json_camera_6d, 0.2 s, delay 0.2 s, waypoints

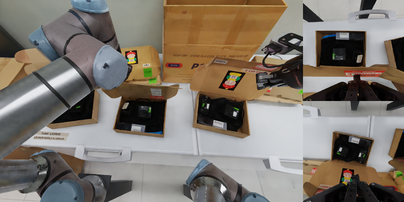R 348 -51 430, 7 12 99, -100 -3 7, 0. L -133 -94 585, 4 45 89, -99 -8 9, 0. Camera 750, -4 -50 -87
{"right": {"position": [0.348, -0.051, 0.430], "rotation": [-0.039, 0.993, -0.115, -0.997, -0.031, 0.073], "gripper": 0.000}, "left": {"position": [-0.133, -0.094, 0.585], "rotation": [-0.117, 0.888, -0.446, -0.992, -0.085, 0.091], "gripper": 0.000}}

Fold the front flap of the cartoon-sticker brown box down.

{"right": {"position": [0.327, -0.033, 0.447], "rotation": [-0.045, 0.989, -0.138, -0.997, -0.035, 0.073], "gripper": 0.000}, "left": {"position": [-0.136, -0.062, 0.576], "rotation": [-0.117, 0.888, -0.444, -0.992, -0.084, 0.091], "gripper": 0.000}}
